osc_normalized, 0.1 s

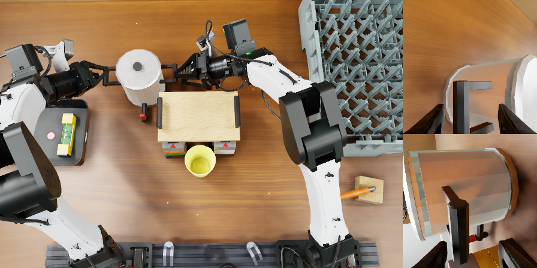R 451 76 84, -5 92 -39, 1 -39 -92, 44. L 452 288 110, 56 -58 -59, 0 -71 70, 44. Camera 33 24 898, 30 0 -95, -1 -100 -1

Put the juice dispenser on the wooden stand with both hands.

[0.000, 0.000, 0.000, 0.000, 0.000, 0.000, 0.05, 0.000, -0.003, -0.001, 0.000, 0.000, 0.000, 0.07]
